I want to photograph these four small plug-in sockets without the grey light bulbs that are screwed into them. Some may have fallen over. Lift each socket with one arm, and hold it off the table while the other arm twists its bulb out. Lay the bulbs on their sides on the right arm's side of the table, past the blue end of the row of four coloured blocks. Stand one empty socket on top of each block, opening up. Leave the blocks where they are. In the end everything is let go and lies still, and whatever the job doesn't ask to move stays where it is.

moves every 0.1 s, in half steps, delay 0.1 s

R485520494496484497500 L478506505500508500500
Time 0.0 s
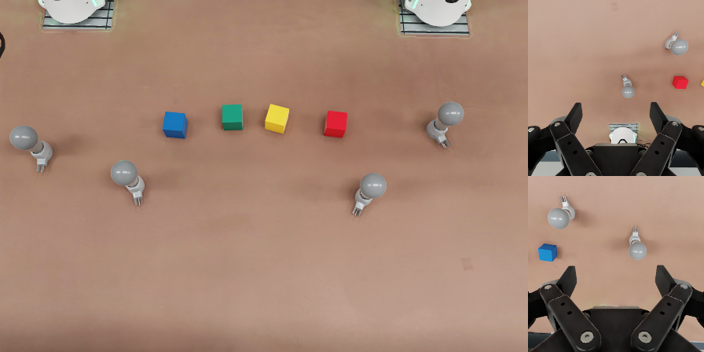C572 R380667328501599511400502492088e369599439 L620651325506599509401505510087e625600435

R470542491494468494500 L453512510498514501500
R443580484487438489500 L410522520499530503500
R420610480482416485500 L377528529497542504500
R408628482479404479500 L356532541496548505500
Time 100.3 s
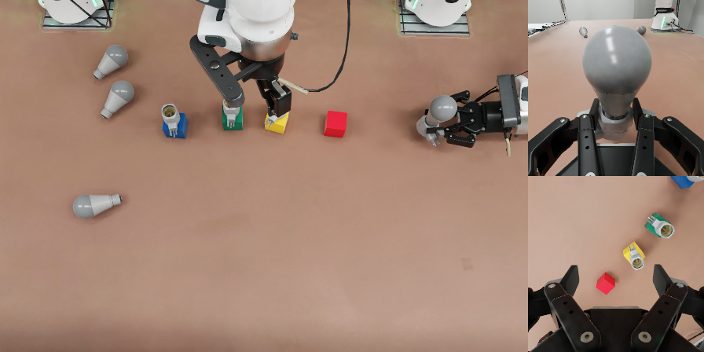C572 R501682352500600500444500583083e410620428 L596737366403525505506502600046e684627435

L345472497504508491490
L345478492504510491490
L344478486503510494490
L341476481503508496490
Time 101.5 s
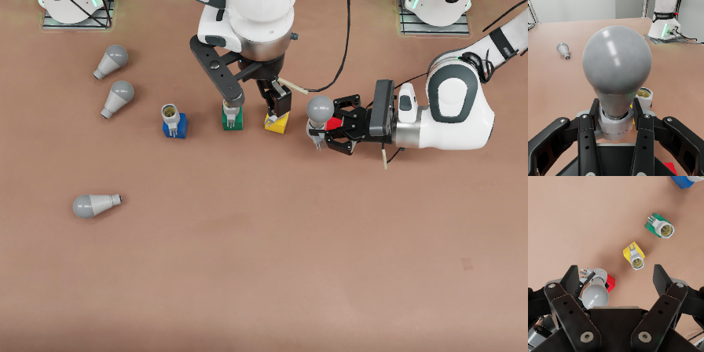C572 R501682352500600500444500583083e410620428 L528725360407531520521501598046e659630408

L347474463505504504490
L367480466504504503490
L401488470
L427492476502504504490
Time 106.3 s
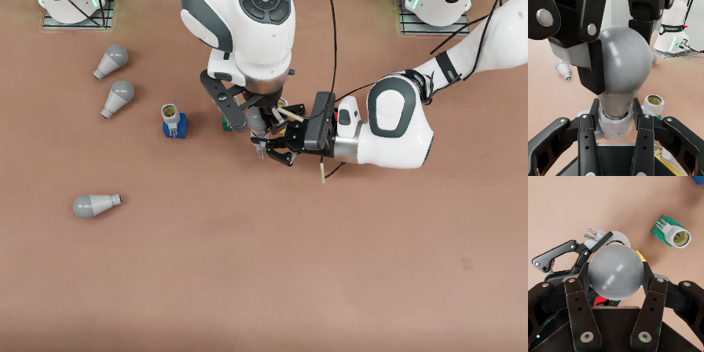C572 R501706352499600500443499582058e410621428 L496720353407528525526500597046e638638396

R495510496
R495506496500476500490 L498496501
R494502497500452500490 L496494502
R494496497500416500490 L496492502
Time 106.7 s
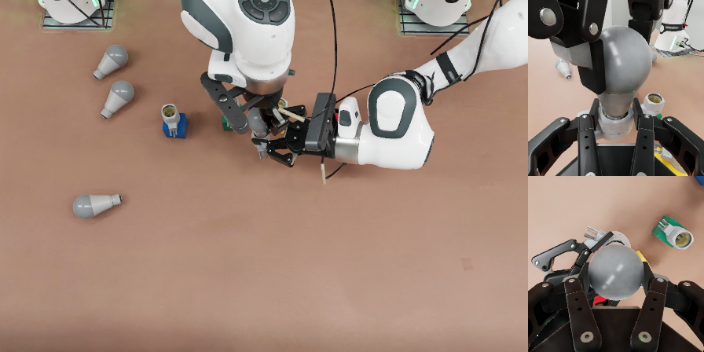C572 R501707352500600500439500579058e410621428 L497721353408529525526500597046e638638396

R494490497500392500490 L497492504
R494484497500380500490 L497492504
R494480497500378500490 L497494504
R495476498500386500490 L496494505
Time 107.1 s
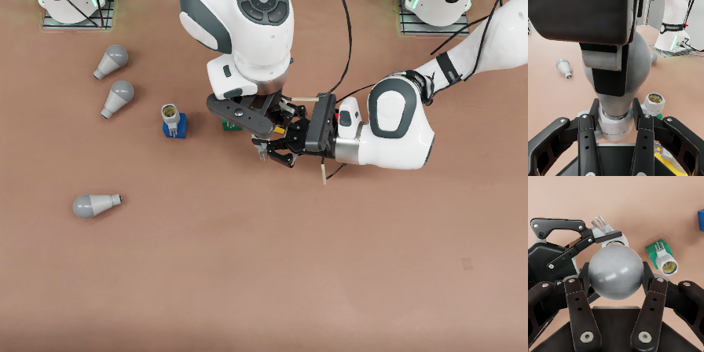C572 R501706352500600500411500546058e409621427 L497721352408529525526500597046e638638396

R497472499500394500490 L497494506
R497470499500402500490 L497496506
R497466499500408500490 L498498508
R500464500500408500490 L499498507
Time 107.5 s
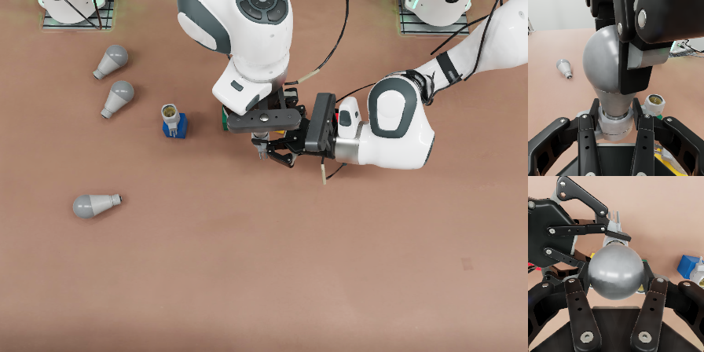C572 R501706352500600501401500485058e408621426 L497720352408529525525499597046e638638396

R502462499500406500490 L499500507
R502460499499400498490 L499500507
R504460498499394498490 L500502504
R504460498501384497490 L500502504
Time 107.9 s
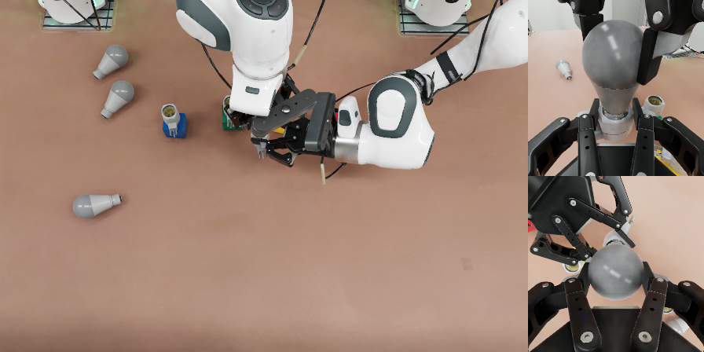C572 R500704352499600500420500440058e406620425 L496720352408529525526499597046e638638396

R504458500501378497490 L500504504
R504460500502386499490 L500504504
R507464501500398500490 L500504504
R509466500499432498490 L502506504
